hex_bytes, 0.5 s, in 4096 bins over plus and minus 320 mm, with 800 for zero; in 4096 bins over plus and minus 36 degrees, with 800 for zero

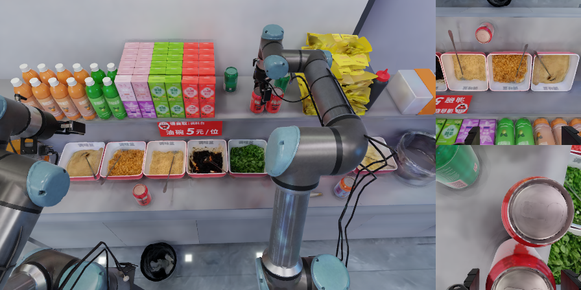R 197 826 836, -1 100 0, 22 0 -97, 87. L -434 624 476, -1 87 50, -100 1 -5, 88. Camera 1170, 1 82 57, 100 -2 0

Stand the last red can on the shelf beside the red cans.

7FF800751800800800000800800800800800800000
